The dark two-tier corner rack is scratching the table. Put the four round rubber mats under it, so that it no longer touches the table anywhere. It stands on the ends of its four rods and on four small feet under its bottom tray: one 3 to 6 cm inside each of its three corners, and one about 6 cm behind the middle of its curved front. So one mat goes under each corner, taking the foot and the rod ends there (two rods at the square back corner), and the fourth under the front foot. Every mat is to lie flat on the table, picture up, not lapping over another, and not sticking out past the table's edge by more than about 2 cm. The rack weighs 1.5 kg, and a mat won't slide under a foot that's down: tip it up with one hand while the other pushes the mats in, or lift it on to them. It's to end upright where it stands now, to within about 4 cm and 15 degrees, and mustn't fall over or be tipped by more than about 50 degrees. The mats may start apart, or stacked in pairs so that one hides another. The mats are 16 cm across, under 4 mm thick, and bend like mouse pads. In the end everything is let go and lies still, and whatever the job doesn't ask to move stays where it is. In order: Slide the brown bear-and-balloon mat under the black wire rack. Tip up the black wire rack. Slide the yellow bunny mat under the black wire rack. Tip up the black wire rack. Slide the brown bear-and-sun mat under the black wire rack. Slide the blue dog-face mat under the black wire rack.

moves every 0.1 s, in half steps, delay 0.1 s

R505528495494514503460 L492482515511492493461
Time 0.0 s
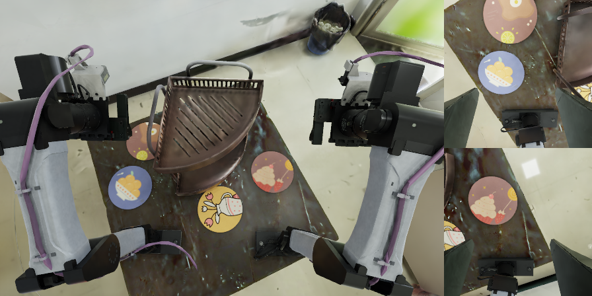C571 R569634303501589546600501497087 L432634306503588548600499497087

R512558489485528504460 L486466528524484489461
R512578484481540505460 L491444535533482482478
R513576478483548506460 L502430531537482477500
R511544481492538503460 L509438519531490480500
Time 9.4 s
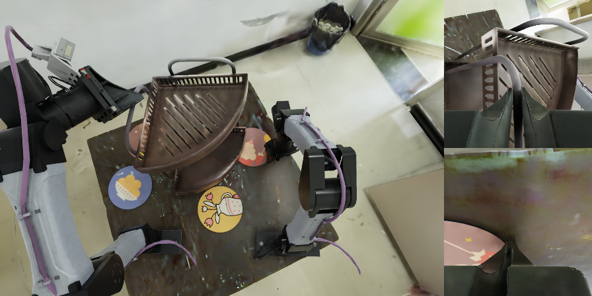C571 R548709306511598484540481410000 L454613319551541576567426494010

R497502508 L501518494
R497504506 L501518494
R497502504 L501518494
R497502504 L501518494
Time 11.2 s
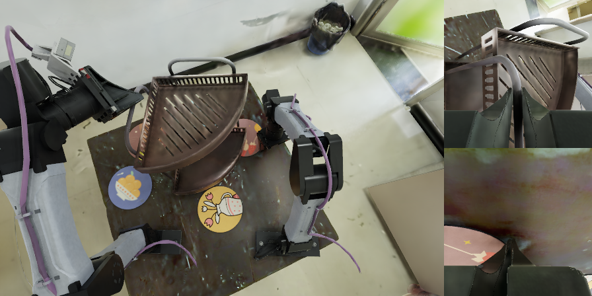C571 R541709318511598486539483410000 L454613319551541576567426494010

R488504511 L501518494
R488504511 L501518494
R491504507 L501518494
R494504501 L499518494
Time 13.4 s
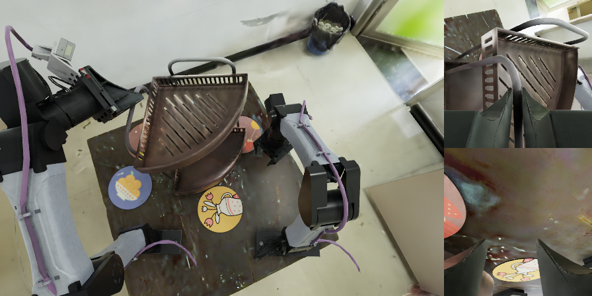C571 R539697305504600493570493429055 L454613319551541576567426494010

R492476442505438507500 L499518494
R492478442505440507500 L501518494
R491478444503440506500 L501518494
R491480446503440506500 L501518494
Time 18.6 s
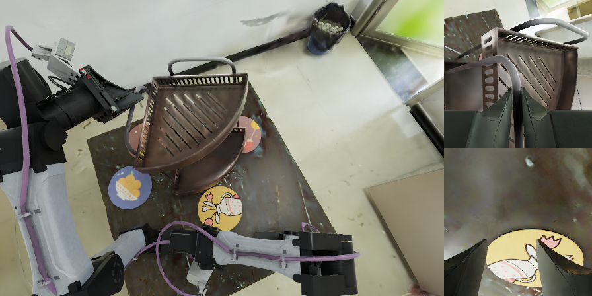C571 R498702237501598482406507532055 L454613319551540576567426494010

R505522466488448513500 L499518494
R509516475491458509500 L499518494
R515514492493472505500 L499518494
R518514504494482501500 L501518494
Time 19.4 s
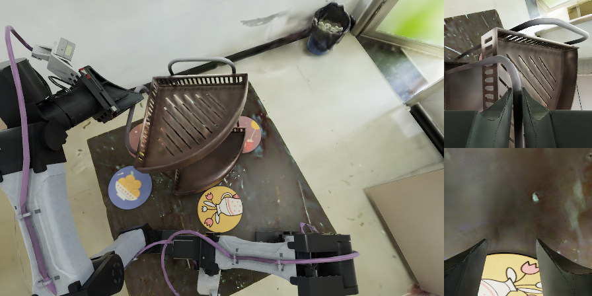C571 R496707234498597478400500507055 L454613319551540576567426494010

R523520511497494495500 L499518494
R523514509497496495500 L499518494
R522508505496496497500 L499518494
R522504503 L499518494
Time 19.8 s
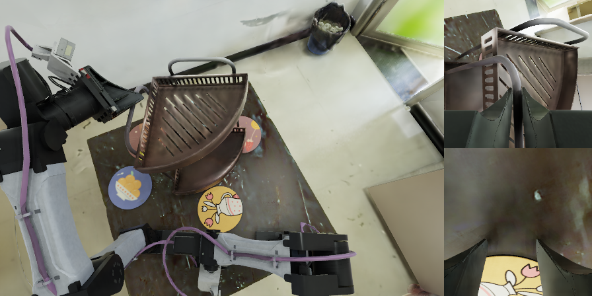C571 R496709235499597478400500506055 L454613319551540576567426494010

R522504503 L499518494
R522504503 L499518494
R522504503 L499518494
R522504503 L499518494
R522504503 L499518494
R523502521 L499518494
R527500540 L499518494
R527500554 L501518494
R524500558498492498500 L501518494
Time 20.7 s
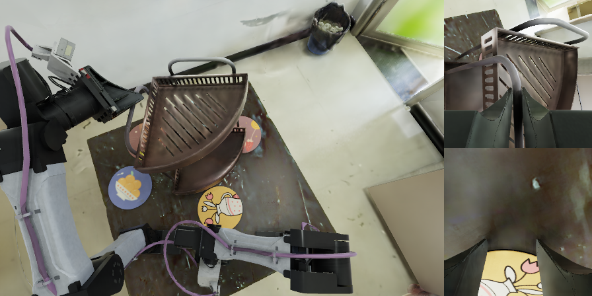C571 R496708238497597477400499508055 L454613319551540576567426494010

R524502558505490497500 L499518494
R520502559508490497500 L499518494
R519502565513490496500 L501518494
R519504571517492496500 L501518494
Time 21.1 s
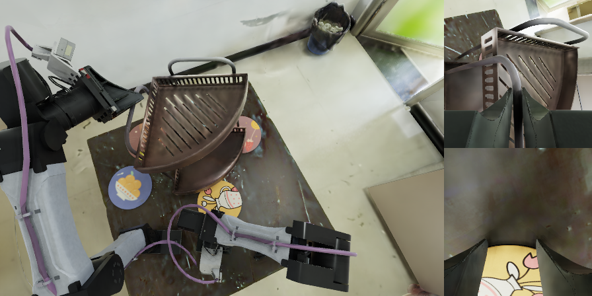C571 R497708245497597476400499508055 L454613319551540576567426494010

R520504575521492495500 L499518494
R522504578521492493500 L499518494
R522504562519492495500 L499518494
R522504560519492495500 L499518494
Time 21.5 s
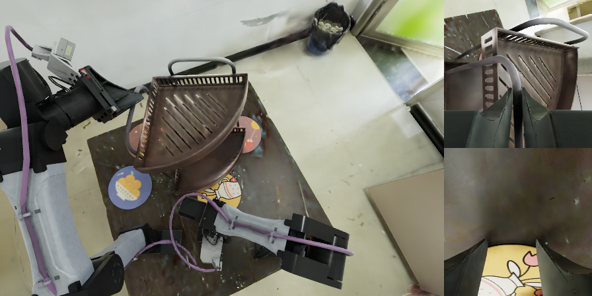C571 R497709254497598481400499508055 L454613319551540576567426494010

R523504556517492494500 L499518494
R523504554515494492500 L501518494
R522504543513494494500 L499518494
R523504541513494494500 L499518494
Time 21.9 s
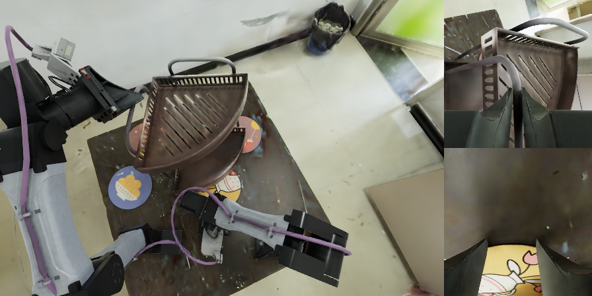C571 R497709259497599485400498507055 L454613319551540576567426494010

R523504539511494493500 L499518494
R523504535509494493500 L501518494
R523504535509494493500 L501518494
R523504537509494493500 L499518494
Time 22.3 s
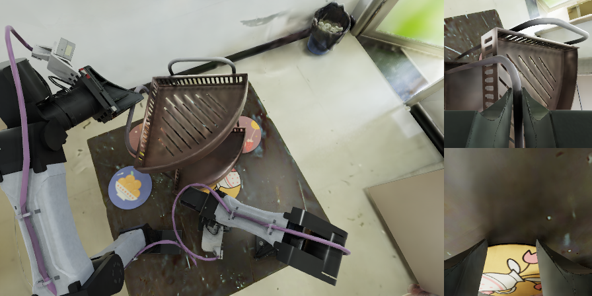C571 R497709263497599488400498507055 L454613319551540576567426494010

R523504537509496491500 L499518494
R522504533509496493500 L499518494
R523504525507496493500 L499518494
R523504521507496493500 L501518494
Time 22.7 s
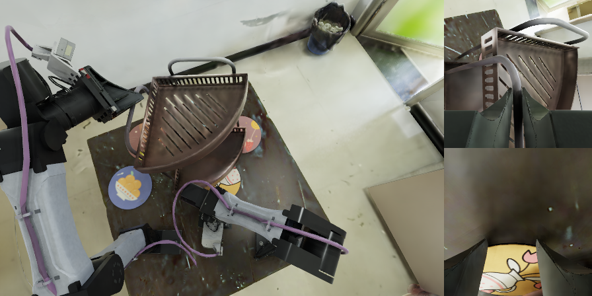C571 R497709265498599489400498507055 L454613319551540576567426494010

R524504517505496493500 L499518494
R524504517505496493500 L499518494
R522504517505496493500 L499518494
R522504517505496493500 L499518494
R522504517505496493500 L499518494
R522504517505496493500 L501518494
R527504524505500493500 L501518494
R530502532505504493500 L499518494
R533502539505506493500 L499518494
R535502539505508493500 L499518494
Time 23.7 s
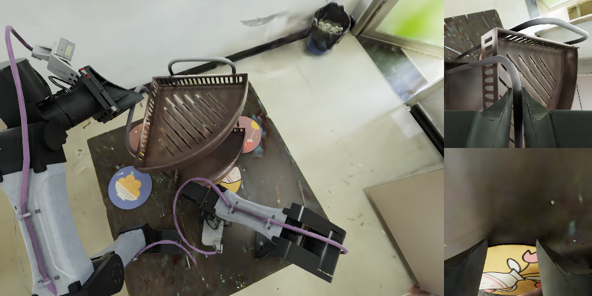C571 R498709268498600491400498509055 L454613319551540576567426494010

R530502530505504495500 L499518494
R526502520503502494500 L499518494
R515482494501494496500 L505512495495502503490
R506460473500488500500 L511508495495502505490
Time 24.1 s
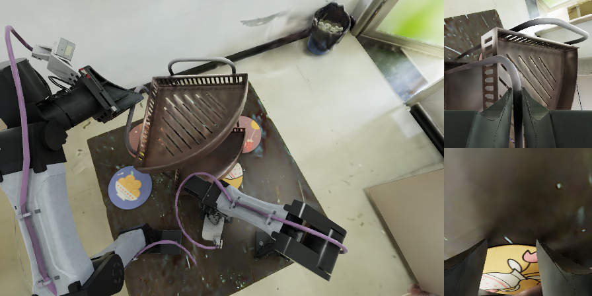C571 R499709270497600491401499513055 L454613319551540576567426494010

R497448465500486502500 L513504496495502507490
R493428475500506514492 L522500501496500512490
R499418490499526520493 L532500502496500514490
R510418497495540522495 L540500503496502514490
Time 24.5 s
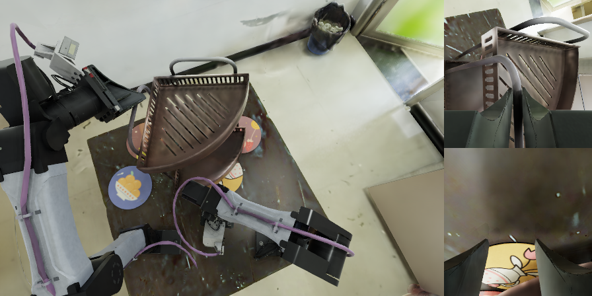C571 R500703266499600490401500511050 L456612319550543575570428495010

R514422502493546523500 L542502502496500516490
R517426506491550523500 L532502502496498514490
R519428507491550523500 L524504501497496510490
R520430505491550523500 L510504503497496506538
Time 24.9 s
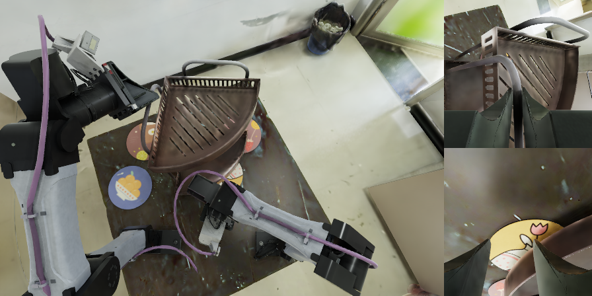C571 R501693266487599490406491533048 L463612320549546574574433493010

R522430503491550525500 L502506502495496505538
R522430501489550525500 L484488482497496504528
R522430499489550525500 L469468463
R519434496487546524500 L444454478504484501500
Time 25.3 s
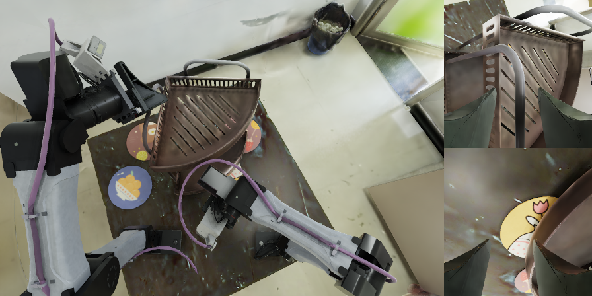C571 R504685268474596491420484557048 L464614317548552571575434498047

R519438495487546524500 L428452498508474497500
R515450494489534519500 L442464508506478497500
R515448492489534521500 L445492519497472494508
R517444490489538521500 L441508530489466490508
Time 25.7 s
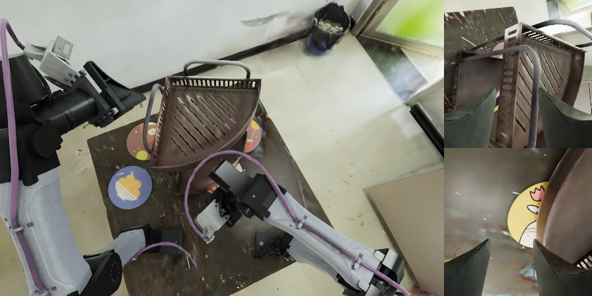C571 R506678268465593492434481573048 L454610315540551576575434505047

R515452492491530519500 L454510530489472492505
R513448492491530521500 L449526535485468494500
R515448490489534521500 L443538537481462493500
R514454490491528519500 L450530529484466496500
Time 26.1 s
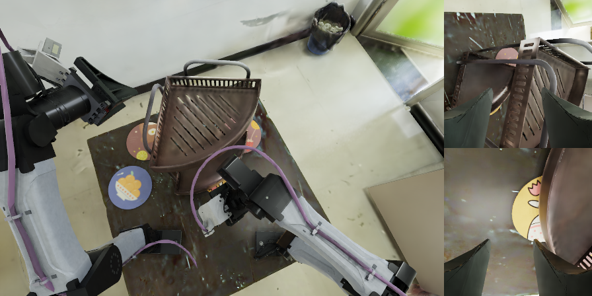C571 R508672268456590494451481585048 L447613319532555577570432520055

R512450487489530521500 L448548529480464495500
R514448486487532520500 L445562533476462495500
R514454488489528519500 L450558527476464495500
R512450487489528521500 L448564529474464496500
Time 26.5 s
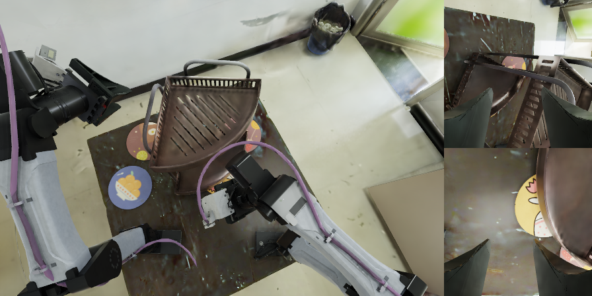C571 R509667267449586497467483593048 L441620322523562575565433536055

R512448485487532522500 L446570527474462498500
R512452485489528521500 L450564524476466499500
R510450483489528521500 L451572522474464498500
R511448481487530522500 L449578519474462500500
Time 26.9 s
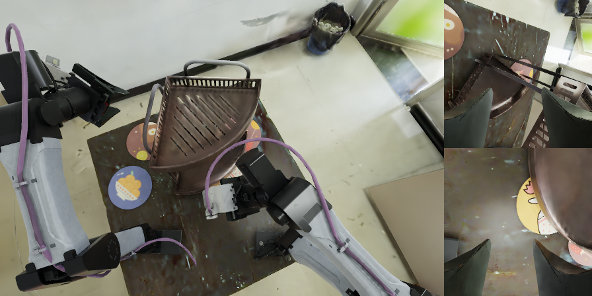C571 R509661267441581501483487598048 L436629325515571569558437552055

R510452483487526520500 L451572516476464501500
R508450483485528520500 L449576515473464502500
R508448483485528522500 L448580513473462504500
R508452483485526520500 L452576512475466505500
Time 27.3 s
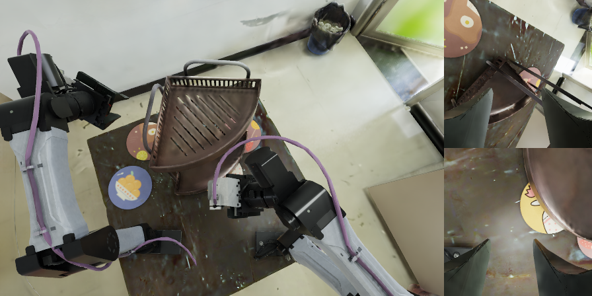C571 R509656266435576505499493600048 L431640327507579561549444567055

R509448481485526522500 L451582507473464504500
R505446478483528522500 L449584507473464506500
R505450480485526522500 L451580505475466507500
R505448480483526522500 L449584501473464508500
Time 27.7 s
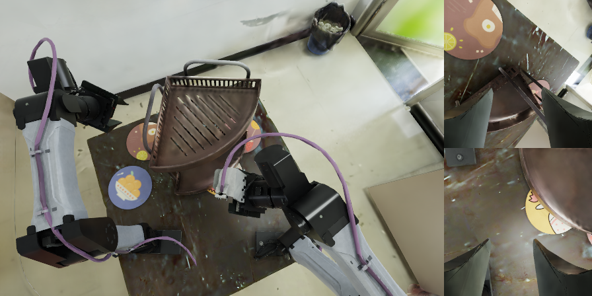C571 R509650266430571508514502599048 L426652328499587550540455580055

R504446482483526522500 L448586499473464508500
R502446484483524522500 L448582497475466509500
R502446482483524522500 L446584495474464511500
R500444482481524524500 L446586493474464513500
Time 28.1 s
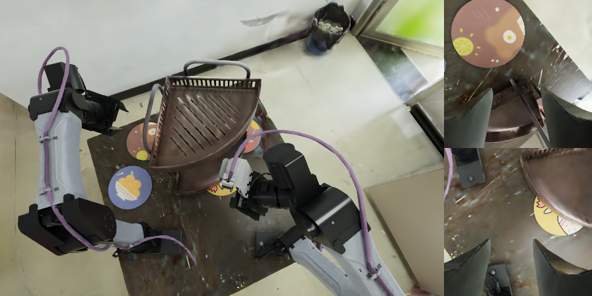C571 R508643265425565511526514596048 L421665327493593537530467589055

R500444484483524522500 L447584491474466513500
R500442486483522522500 L443586488474464513500
R498440488483522522500 L441588486474464513500
R497442492481522522500 L442588484474464513500
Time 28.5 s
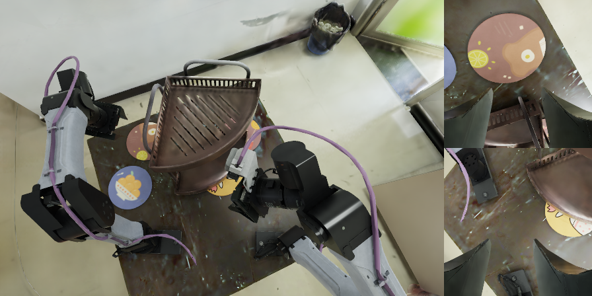C571 R507637264421560514536526590048 L416677326486596523519479596055

R495444493479522521500 L440588484476464513500
R492446497477520521500 L438586483478462515500
R492446497477520521500 L436586481478462515500
R497458494484514516500 L450562483484472512500
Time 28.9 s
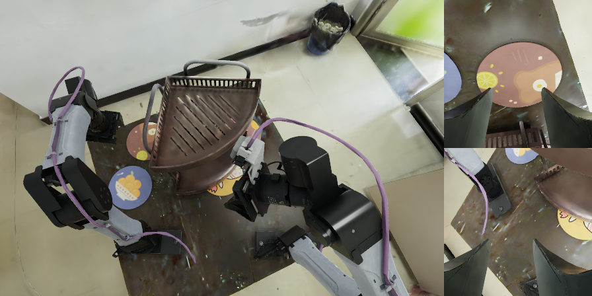C571 R505629265418554516542540581048 L409690325481598510505491599055

R497458495484514514500 L450562483486472512500
R494454499484514516500 L445566486488470513500
R490448503479518517500 L440582484484466512500
R496460499486514514500 L454568480485472510500
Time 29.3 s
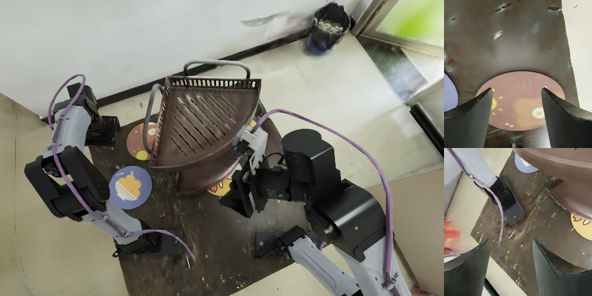C571 R502624266415550517545552573048 L403699324478598503494496600055

R491452505480516515500 L476548485489482509500
R484440512471518518500 L491532493495488509500
R472430526465522519500 L497532495497492510500
R467430532461524521500 L499538492493492507500
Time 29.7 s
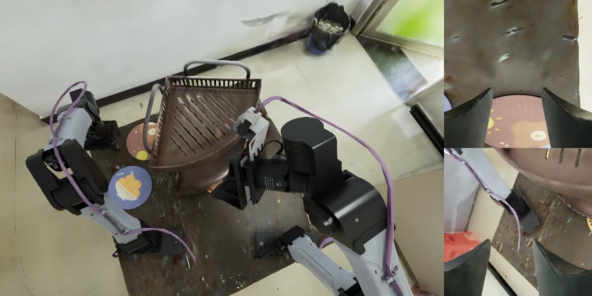C571 R498616270413547518547564561048 L400706323478597498486499599055

R463438537459522519500 L495530491493494507500
R460442539457522516500 L495524493493494507500
R472456526468516514500 L495518493495496509500
R472464528470514512500 L495516495495496509500
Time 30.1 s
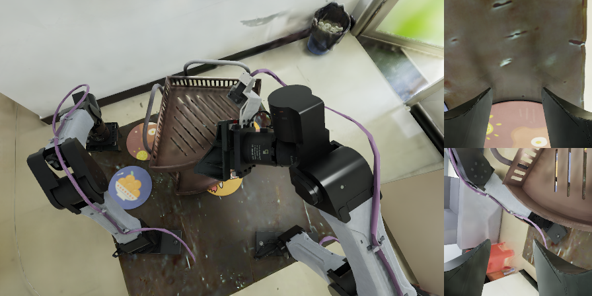C571 R491609278412544519548577542048 L400708322478598497485499599055

R465464532470514510500 L495514493495496507500
R463464533475512509500 L493512493495496507500
R460478539473512506500 L493512495495496507500
R458484545475514507500 L495510495495498505500
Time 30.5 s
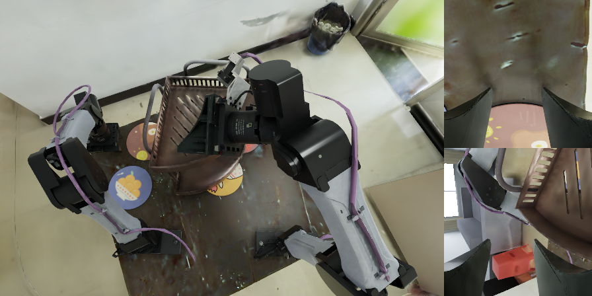C571 R484605286412543518546585524048 L400709322477597497484499599055

R457486547477514505500 L498506498
R474490531484512502500 L496506497
R481494524490512501500 L498506498
R483492518494510501500 L498506498
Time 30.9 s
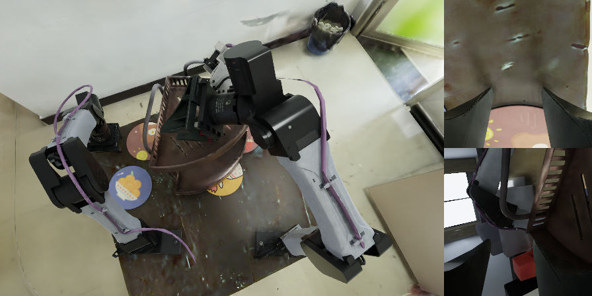C571 R474606295412544516546589506048 L400709322475597496484500599055

R483492520496508501500 L498506498
R485496518496508499500 L498506498
R490498515498506500500 L498506498
R494492511 L498506498
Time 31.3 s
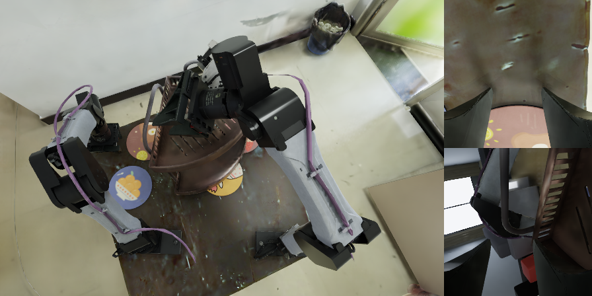C571 R470607298412545516546589499048 L400709322474597496484500599055

R499490510504504501500 L496506497
R499490508504504501500 L498506498
R499492508 L498506498
R497492508502504498500 L496506497
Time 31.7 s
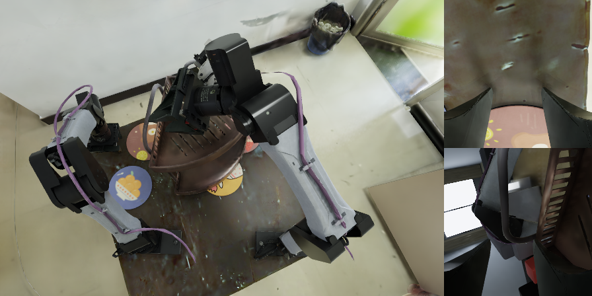C571 R468608301412546517545589496048 L400709322474597496484500599055

R501490504 L498506498
R506490499 L498506498
R513492496506502499500 L498506498
R513490496506502499500 L498506498
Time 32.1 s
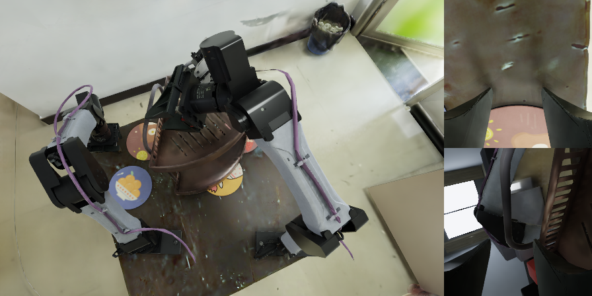C571 R466608302413546517545589494048 L400709322474597496484500599055

R513492496506502499500 L498506498
R513490494 L498506498
R511490493 L498506498
R511490493 L498506498
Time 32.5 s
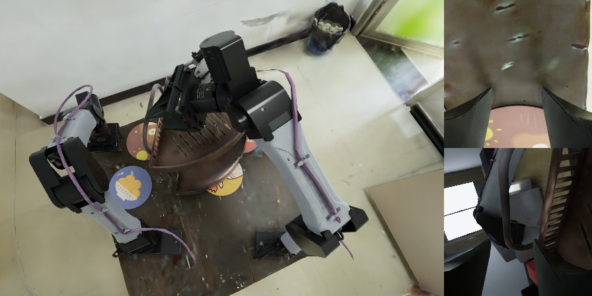C571 R466608302413546518546589494048 L400709322474597496484500599055

R509488491 L498506498
R507490493 L496506497
R505496495 L498506498
L498506498
